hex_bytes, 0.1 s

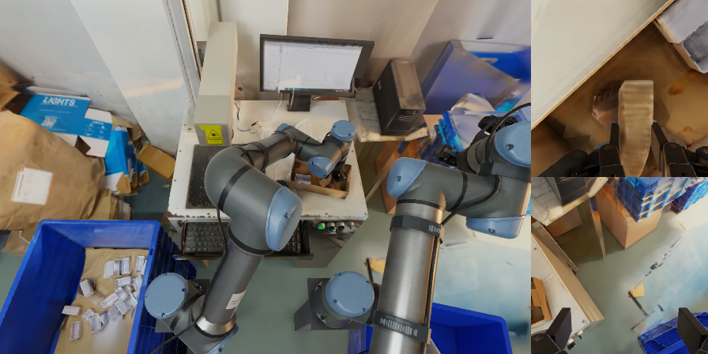R 512 632 404, 28 88 39, 81 1 -59, 88. L 283 1011 603, 7 100 2, -60 3 80, 29. Camera 1048, 1 86 51, 100 -2 0

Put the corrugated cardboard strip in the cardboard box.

80080080080080080000080180280E800800800D57
